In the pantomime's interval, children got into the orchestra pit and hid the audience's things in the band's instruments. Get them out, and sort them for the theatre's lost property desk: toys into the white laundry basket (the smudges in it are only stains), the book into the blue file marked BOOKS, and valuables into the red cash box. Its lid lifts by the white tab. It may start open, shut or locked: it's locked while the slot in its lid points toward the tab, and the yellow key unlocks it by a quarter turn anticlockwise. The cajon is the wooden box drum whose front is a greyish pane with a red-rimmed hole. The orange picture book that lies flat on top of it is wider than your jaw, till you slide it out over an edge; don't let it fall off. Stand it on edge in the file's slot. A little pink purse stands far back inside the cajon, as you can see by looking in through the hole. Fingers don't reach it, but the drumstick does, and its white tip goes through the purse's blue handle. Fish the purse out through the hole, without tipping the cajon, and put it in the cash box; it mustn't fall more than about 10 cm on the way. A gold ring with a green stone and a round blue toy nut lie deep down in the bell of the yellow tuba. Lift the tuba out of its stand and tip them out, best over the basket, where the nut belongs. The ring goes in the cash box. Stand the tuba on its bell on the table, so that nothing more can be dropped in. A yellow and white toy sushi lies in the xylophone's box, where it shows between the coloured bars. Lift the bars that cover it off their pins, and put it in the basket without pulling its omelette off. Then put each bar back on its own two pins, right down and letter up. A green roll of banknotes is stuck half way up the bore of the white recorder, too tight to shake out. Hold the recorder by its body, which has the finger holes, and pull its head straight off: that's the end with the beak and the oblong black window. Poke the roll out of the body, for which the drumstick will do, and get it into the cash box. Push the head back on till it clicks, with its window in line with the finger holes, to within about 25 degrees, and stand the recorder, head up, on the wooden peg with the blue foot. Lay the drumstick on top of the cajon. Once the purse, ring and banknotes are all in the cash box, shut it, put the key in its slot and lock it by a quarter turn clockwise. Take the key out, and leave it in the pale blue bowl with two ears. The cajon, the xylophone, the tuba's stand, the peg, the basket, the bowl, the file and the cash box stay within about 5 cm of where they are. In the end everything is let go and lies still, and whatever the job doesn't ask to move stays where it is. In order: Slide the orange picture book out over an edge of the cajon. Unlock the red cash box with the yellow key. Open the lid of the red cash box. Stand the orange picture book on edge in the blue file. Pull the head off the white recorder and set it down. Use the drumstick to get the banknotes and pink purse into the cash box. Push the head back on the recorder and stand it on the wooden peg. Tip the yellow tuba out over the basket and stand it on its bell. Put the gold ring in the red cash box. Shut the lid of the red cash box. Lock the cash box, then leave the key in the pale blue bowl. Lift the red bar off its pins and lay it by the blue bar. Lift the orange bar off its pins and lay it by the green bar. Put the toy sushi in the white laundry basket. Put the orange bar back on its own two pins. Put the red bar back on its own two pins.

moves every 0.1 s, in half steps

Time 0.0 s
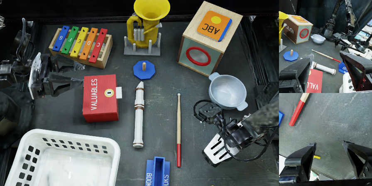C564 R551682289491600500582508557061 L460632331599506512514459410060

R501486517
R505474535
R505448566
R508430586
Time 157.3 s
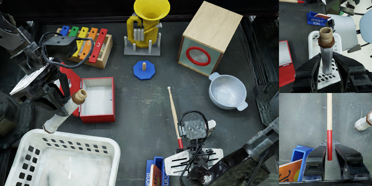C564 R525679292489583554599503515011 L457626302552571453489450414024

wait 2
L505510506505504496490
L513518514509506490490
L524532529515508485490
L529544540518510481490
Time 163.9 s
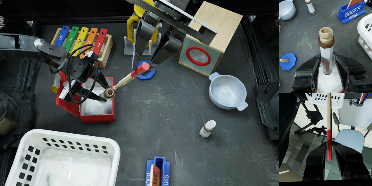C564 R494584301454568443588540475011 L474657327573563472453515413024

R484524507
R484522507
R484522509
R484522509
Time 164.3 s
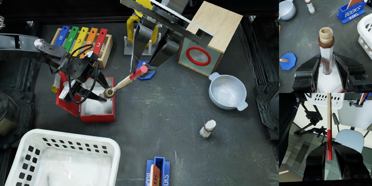C564 R494586301454568443589539476011 L474657327573563472453515413024

R484522514
R484520514
R484520514
R485518511
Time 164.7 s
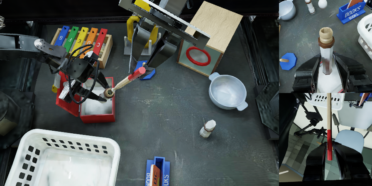C564 R493588302454568443589539476011 L474657327573563472453515413024

R487516510
R489512509
R489512509
R489510509
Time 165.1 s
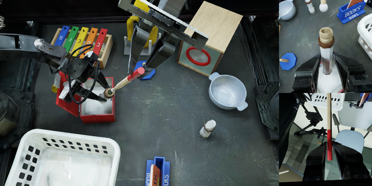C564 R492589303454568443589539475011 L474657327573563472453515413024

R490510507
R493508503
R495506502
R498504501
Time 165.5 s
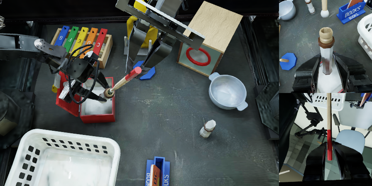C564 R491590303454568442589539475011 L474657327573563472453515413024

hold
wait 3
R500500500
R499504503
R497508503
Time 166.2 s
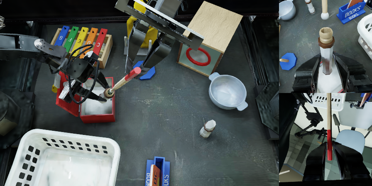C564 R491590303454568442589539475011 L474657327573563472453515413024

R497510503
R497510503
R498504505
R501500502499500503490
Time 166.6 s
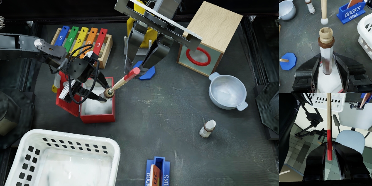C564 R491592304454567442589539475011 L474657327573563472453515413024

R503494503498500505490
R504498505
R503496503
R505492502
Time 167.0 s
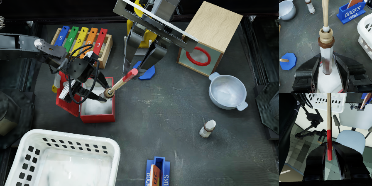C564 R490594305454567442589539474011 L474657327573563472453515413024

R504492500
R504494500
R503494501
R504494500
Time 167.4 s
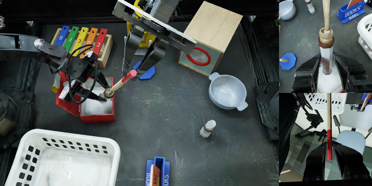C564 R489596305454567442589539474011 L474657327573563472453515413024

R504494500500500500490
R503494501
R502494499
R500494500
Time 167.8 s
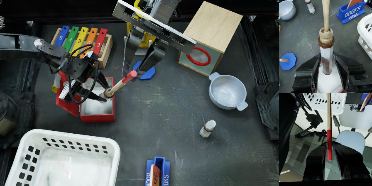C564 R489596305454567441589538474011 L474657327573563472453515413024

R501498502
R499502503
hold
hold
hold
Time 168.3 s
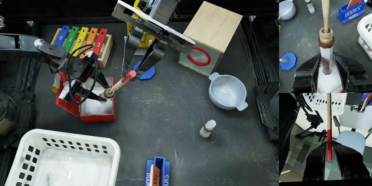C564 R489597306454567442589539474011 L474657327573563472453515413024

R502496499
R502496499
R502496499
hold
R500496500
hold
R502496499
R502496499
hold
R499504503
R497510503
R494520507
R491528509
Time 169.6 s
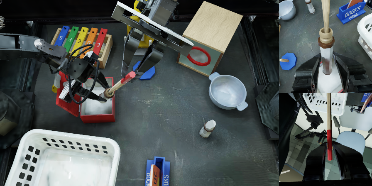C564 R489599306454567442588539474011 L474657327573563472453515413024

R491524509
R491526510
R490532511
R490532511
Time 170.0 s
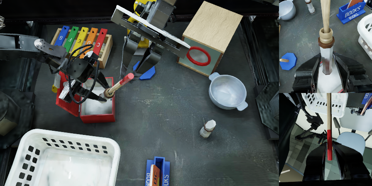C564 R488602308453566442588540475011 L474657327573563472453515413024

R490536511
R486540513
R488536512
R488538512
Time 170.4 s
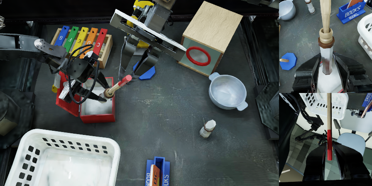C564 R487605309453566441588540475011 L474657327572563472453515413024

R486542513
R486542513
R487538515
R489542514
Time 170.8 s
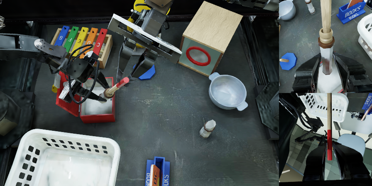C564 R485610310453566441588540475011 L474657327573563472453515413024

R489538514
R490536511
R490536511
R491532510
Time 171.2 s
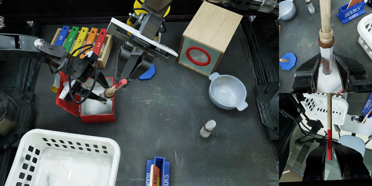C564 R484614312453566442588540475011 L474657327573563472453515413024

R491530509
R491530509
R492528508
R492526508
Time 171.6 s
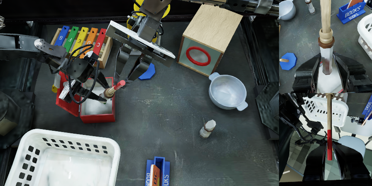C564 R483617312453566442588540475011 L474657327573563472453515413024

R494524507
R494524507
R494522505
R494522505
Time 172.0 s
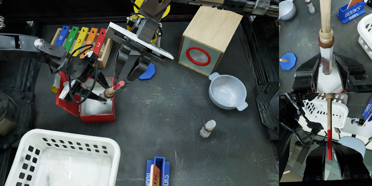C564 R483618313453566442588540475011 L474657327573563472453515413024

R495522504
R494520507
R495522504
R494522507
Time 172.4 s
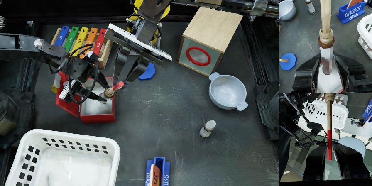C564 R482620314453566442588540475011 L474657327573563472453515413024

R494522507
R494522507
R494522507
R496522506
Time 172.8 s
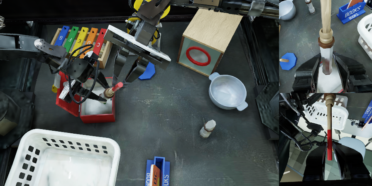C564 R482622314453566442588540475011 L474657327573563472453515413024

R497518503
R499514503
R498514501
R498514501
R497512503
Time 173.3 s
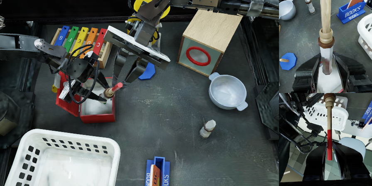C564 R481623315453566442588540474011 L474657327573563472453515413024

R498510501
R500506500
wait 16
R501480497501500502491
R503456492501498506491
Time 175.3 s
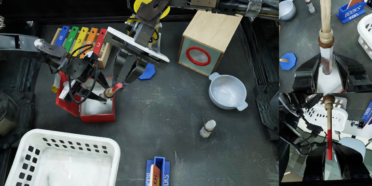C564 R481623315454567441589539474011 L474657327573563472453515413024

R507444490501500508491
R511436486501500508491
R515428480503500507491
R517422479503498507491
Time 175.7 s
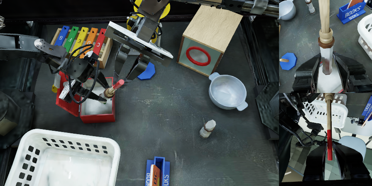C564 R482618314454567442588538473011 L474657327573563472453515413024

R519424478501498508491
R519424478501498508491
R518426477501498508491
R518428477503498507491
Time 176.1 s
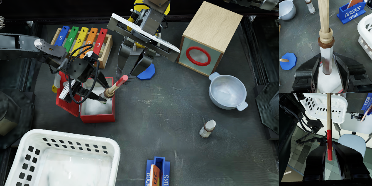C564 R485610312454567442589538473010 L474657327573563472453515413024

R518430477503498507491
R518430477501498508491
R517430475501498508491
R520428476501498508491
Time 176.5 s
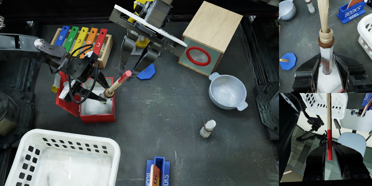C564 R487602309453567442588538473010 L474657327573563472453515413024

R525420472501498508491
R527410468501498508491
R525420467502498504491
R522436471503496501491
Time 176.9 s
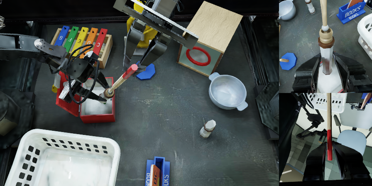C564 R490592306453567442588538473010 L474657327573563472453515413024

R515458476
R508480483
R502490490
R500492491
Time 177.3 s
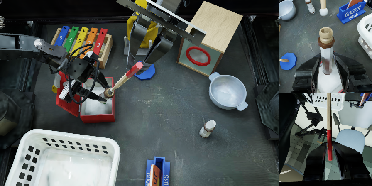C564 R492589305454567442589538474010 L474657327573563472453515413024

R500492491
R499494492
R499494492
R499496494
hold
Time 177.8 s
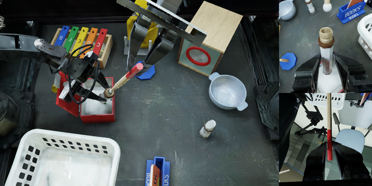C564 R492588303454567442589539475010 L474657327573563472453515413024

hold
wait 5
R509506500508500499491
R517512503514498498491
R523522503520496496491
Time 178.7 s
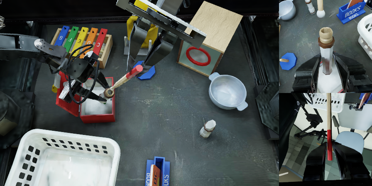C564 R492589304454569444589539476010 L474657327573563472453515413024

R528524503522496495491
R528524503524496496491
R528524505524496496491
R527524506523494497491
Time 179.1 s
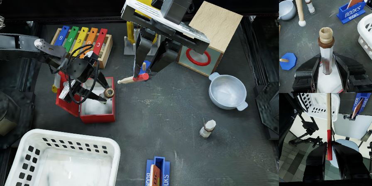C564 R495594304458578453591538482010 L474657327573563472453515413024

R525526506522494495491
R521528508522496495491
R520530506520496496491
R520524504518494496491
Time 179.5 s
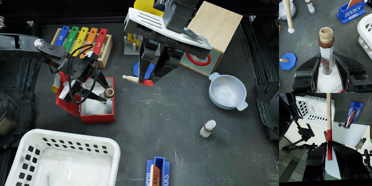C564 R497601305462585463592537490010 L474657327573563472453515413024

R518522507518494496491
R517526508518496496491
R517530510519496494491
R517530510520496496491
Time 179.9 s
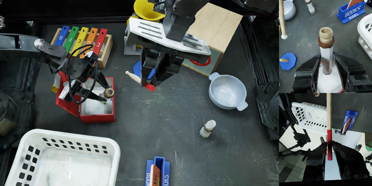C564 R498606306465589471594535495010 L474657327573563472453515413024

R517528510517496494491
R516526511518494496491
R516526512520494496491
R517528510520496496491
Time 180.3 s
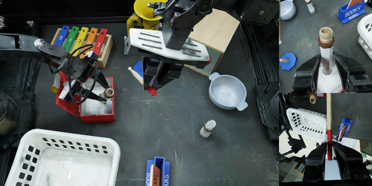C564 R500612308469593480595532501010 L474657327573563472453515413024

R518528512520496496491
R516526512520496496491
R515526513520494496491
R515526513519494494491
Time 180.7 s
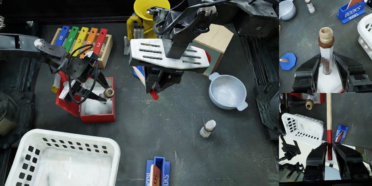C564 R501617309472595489596529507010 L474657327573563472453515413024

R515528515519494494491
R517532514521494493491
R515534513519496494491
R514534511519496494491
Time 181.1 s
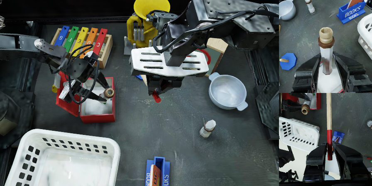C564 R502622310475597498596525512010 L474657327573563472453515413024

R513532514519496494491
R514534516521494493491
R514536516521494493491
R514534516518496492491
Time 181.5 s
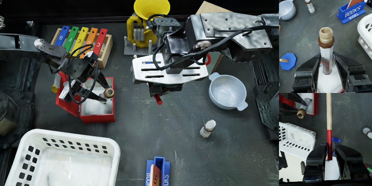C564 R504627312478597508596521517010 L474657327573563472453515413024

R513536514520494491491
R513538518520496491491
R512542517522494490491
R512542517522494490491
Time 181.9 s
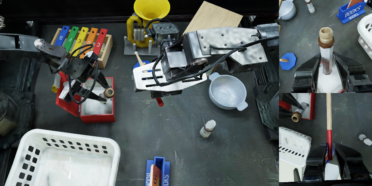C564 R505632313481597517596515522010 L474657327573563472453515413024

R514538516520496491491
R514538516521496493491
R513538518521496493491
R512540517520496491491
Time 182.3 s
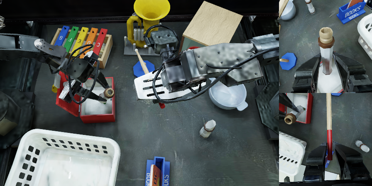C564 R506637315483595527596510526010 L474657327573563472453515413024

R513540518522496490491
R513536518520496491491
R514536518521496493491 L500494500
R513538520521496493491 L500490500
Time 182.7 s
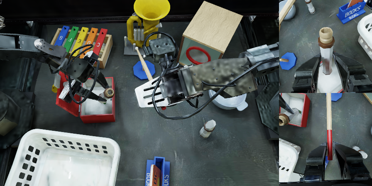C564 R507643317485592536595504530010 L473657327572563472453515413024

R513536520521496493491 L500484500
R513538520522496490491 L502478499
R513534520520496491491 L504476500
R515534519521496493491 L504474509
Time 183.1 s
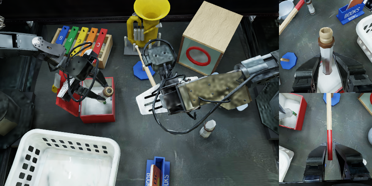C564 R508648319487589544595497532010 L473655327572563471453514413024

R516534521523496492491 L506472517500498496490
R515534519523494492491 L506470524500496496490
R516536521522494490491 L508468527502494495490
R513532520521494493491 L507470525502494495490
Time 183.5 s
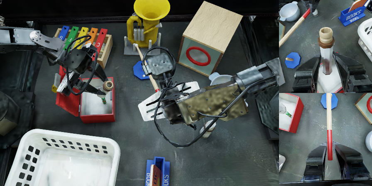C564 R510654321489584553593490535010 L474651330573562473455515412024

R513528520519496494491 L506476528502494495490
R513526518517496494491 L507482534503492497490
R513524518516496493491 L506482539503492497490
R513522518516498493491 L507484541502492495490
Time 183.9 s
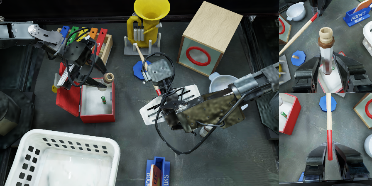C564 R511658323489580559592485537010 L474649335575561476458517411024

R514522516515498495491 L507486541500490496490
R514522516515496495491 L509488540500490496490
R514522516517496494491 L508488538500492496490
R512518517515496493491 L508490533501494497490
